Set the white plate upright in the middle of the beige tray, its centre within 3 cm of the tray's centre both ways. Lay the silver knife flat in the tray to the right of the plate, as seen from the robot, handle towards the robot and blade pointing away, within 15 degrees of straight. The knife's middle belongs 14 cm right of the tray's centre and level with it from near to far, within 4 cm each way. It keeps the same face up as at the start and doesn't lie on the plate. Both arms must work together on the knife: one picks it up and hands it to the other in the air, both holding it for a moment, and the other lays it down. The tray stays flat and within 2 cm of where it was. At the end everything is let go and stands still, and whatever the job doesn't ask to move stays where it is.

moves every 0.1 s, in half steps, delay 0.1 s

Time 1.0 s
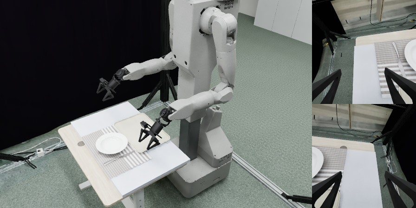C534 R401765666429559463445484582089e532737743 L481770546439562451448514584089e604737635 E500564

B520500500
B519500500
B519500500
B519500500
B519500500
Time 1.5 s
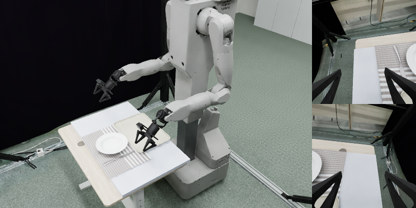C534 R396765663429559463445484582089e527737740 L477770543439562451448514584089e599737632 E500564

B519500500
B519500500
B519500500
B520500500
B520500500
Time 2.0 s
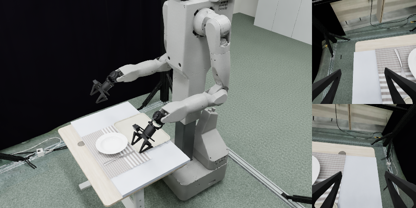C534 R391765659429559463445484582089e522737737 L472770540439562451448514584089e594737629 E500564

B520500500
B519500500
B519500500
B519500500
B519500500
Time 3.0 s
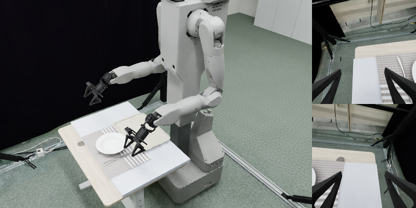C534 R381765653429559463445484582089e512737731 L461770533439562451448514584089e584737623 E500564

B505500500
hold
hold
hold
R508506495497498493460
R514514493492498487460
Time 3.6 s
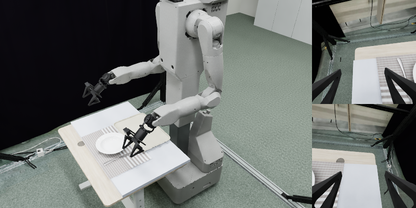C534 R381766652430561462444487582065e511737729 L461770533439562451448514584089e583737622 E500564

R523524486485496479460
R529530485482496472476
R536536478481496466491
R537536476481496466500
R537538476481494466500
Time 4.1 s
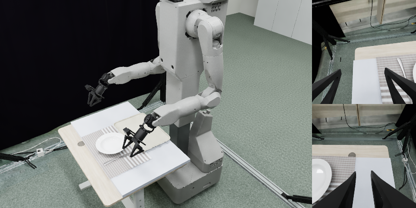C534 R388773648447569451441512580031e512737728 L461770533439562451448514584089e583737622 E500564

R533536474478494467500
R531534477478496467500
R533534478481496466500e485500497
R535534475480494465500e479498503
R531534477480492468500
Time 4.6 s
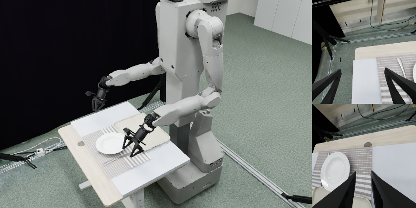C534 R398782642472570434445545571031e510737726 L461770533439562451448514584089e583737622 E500564

R530536484483494468500
R530534484481496466500
R529534481481496466500
R526536489483494468500
R519538496484494470500
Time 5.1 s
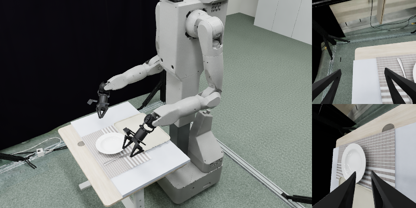C534 R409792635499560420462574556031e502736729 L461770533439562451448514584089e583737622 E500564

R520536494484494470500
R525534487484494470500e445486522
R520526487484494473500
R506522499490498482500
R502516497493500486500
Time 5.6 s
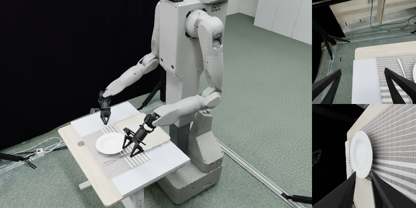C534 R415799632515547413478587544031e492733733 L461770533439562451448514584089e583737622 E500564

R510512492493498486500e461488516
R510512492494496487500e459486519
R497510505495498492500
R486506507496502495500
R498506499495500492500
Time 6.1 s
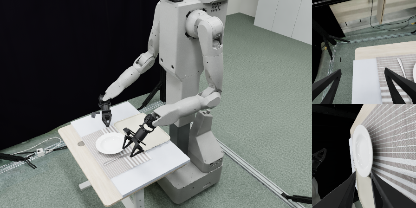C534 R417802631521541411485591539031e486731734 L461770533439562451448514584089e583737622 E500564

R506508494495498490500e467488510
R507508493495498492500e464486515
R492502505
R475496513
R487496506
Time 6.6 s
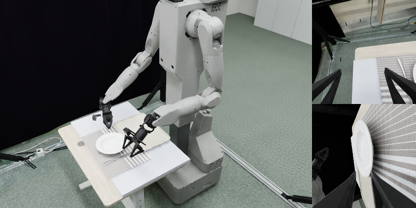C534 R419803629524537410490593536031e481730735 L461770533439562451448514584089e583737622 E500564

hold
hold
hold
R502514489
R506530480
R508540469
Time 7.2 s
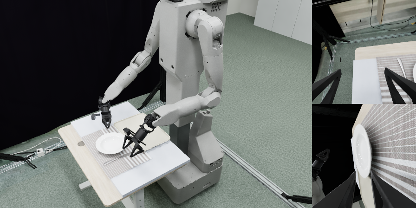C534 R418806629523537410490593536031e480729733 L461770533439562451448514584089e583737622 E500564

R514538457e478494457
R513526454e477494461
R502512461
R495504468
R503506469
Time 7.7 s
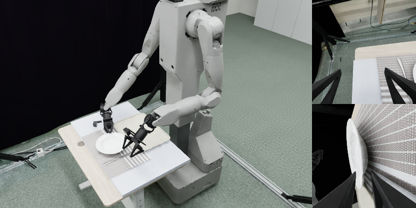C534 R421813619523537410490593536031e477729725 L461770533439562451448514584089e583737622 E500564

R505506482500500500469
R508504488500500500469
R503500495500500500484
R503500499500500500493
R503502499500500500493
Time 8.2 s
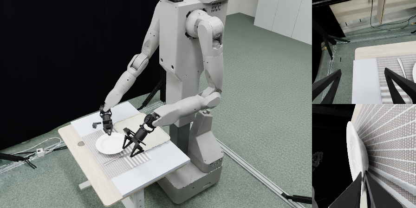C534 R421814618523537410490593536007e476729723 L461770533439562451448514584089e583737622 E500564

R503502499500500500493
R501486498
R501472498e497498531
R501452498e497498546
R495440504
R484438502492502497493
R487444494491502499493
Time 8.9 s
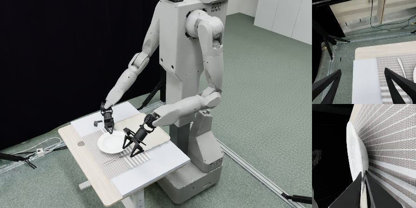C534 R422807619523541412488591540007e477729730 L461770533439562451448514584089e583737622 E500564

R492460490492502497493
R500472488491502496493e488494511
R501480491492500497493e487494508
R494478491494500498493
R482474491493502500493
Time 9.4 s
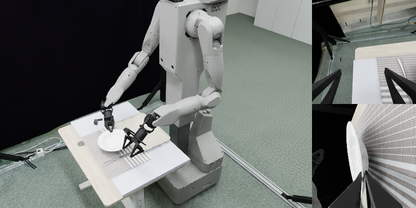C534 R424806619524541412489591539007e477728732 L461770533439562451448514584089e583737622 E500564

R483472489491504499493
R495480490494500498493
R499490494
R499496497
hold
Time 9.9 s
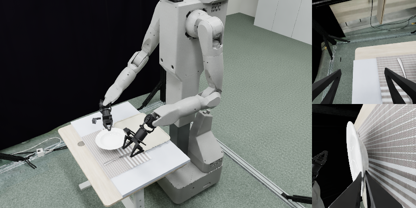C534 R422803618524538411490592537007e476728732 L461770533439562451448514584089e583737622 E500564

hold
hold
hold
R512500510 L495506508500500500460
R526500522 L490512515503500499460
R546502539 L486518525503500499460
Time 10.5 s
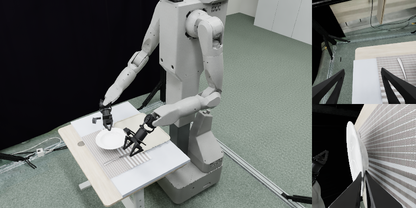C534 R424801618524537410489593535007e477728736 L461771533439563451448514584054e583737623 E500564

R558508557e524496580 L482526531504500500478
R550516552e511490571 L485522526504500501494
R546514554 L485520523
R541504551 L483522527503500499500
R552492545 L481528533506500499500
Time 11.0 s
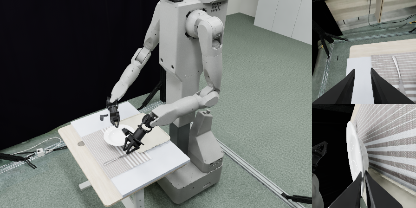C534 R435803629524538411489592537007e482727750 L458777540439564453448512584032e580737626 E500564

R566504552e521484571 L476528537507500500500
R567510558e520480572 L476528537
R561508561 L475526534504498500500
R555508559 L476528537
R557504556 L476528537504500500500
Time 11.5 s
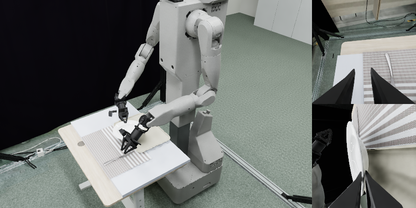C534 R449803641524537410490593536007e488723765 L452784548440567456447509584032e576737631 E500564

R561504554 L476526537504500500500
R565508554 L477528535504500500500
R564508556 L474528536506500502500e489500502
R560506551 L477526535e491500499
R551524543 L475532539504500500500
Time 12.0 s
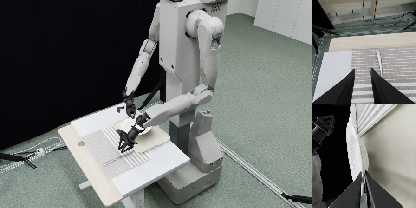C534 R464803653524537410490593535007e494720776 L446792560439569460448504585032e571737635 E500564

R540544538 L473538542506498499500
R522552524 L472548546507498500500
R513548509 L467550550509500501500e477498502
R509532497 L475554539e484500487
R504516491 L482556520
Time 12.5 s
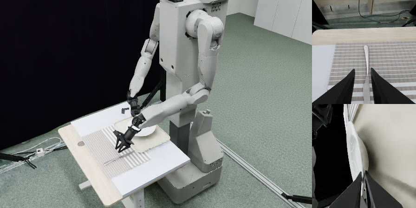C534 R468813658524538411490593537007e496720777 L439804572439571464448499585032e567737637 E500564

R502508494499500502524 L498550492
R503506499499500502524 L503544492
R506508502502500501519 L499532497
R509516508506500502500 L498522496e499500476
R504512527508498503500 L497510498e505500474
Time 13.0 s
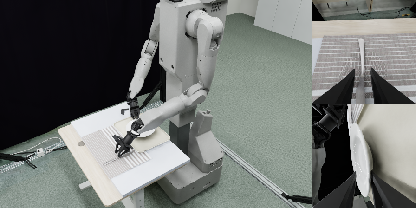C534 R467811656523535409491594533030e496719777 L439813572440571463447499585032e565736634 E500564

R498504547508498503500 L501500491
R492482557505494508500 L502498489
R481470566504488512500 L500498496
R480460542501482520500
R481466519504480524500
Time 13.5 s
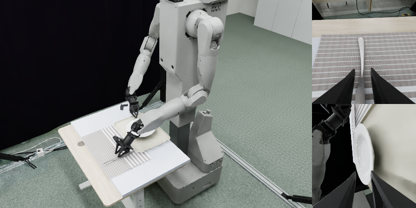C534 R463803665528536411480593532030e492714783 L439814571440571463447500585032e566737631 E500564

R485472505503484521500 Le506500483
R489478502502486518500 Le508500481
R493486507502488516500 L502498494
R495492511504490512500 L500500496
R492498512505492510500 L498500503
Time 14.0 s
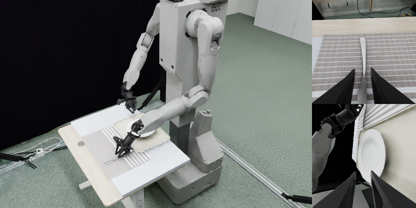C534 R461795663531537413467590527030e487710786 L440814569441571462446500584032e566737630 E500564

R495500508505492510500
R499506509505494508500 L498500503
R501504510505494508500
R499502509505494508500e501496506
R496500509503494509500e500496504 Le507500485
